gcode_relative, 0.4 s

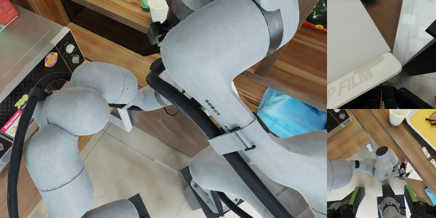R 282 -175 603, 43 -3 -90, -4 -100 2, 74. L 270 -348 63, -42 -47 -77, -73 68 -3, 0. Camera -64 38 1037, 38 -20 -90, -47 -88 0

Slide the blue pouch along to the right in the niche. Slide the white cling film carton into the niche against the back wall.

T1 G91 G1 X0.0 Y0.0 Z0.0 A0.0 B0.0 C0.0 S75.0
T2 G91 G1 X-10.7 Y-26.2 Z0.7 A-0.7 B0.2 C1.2 S0.0
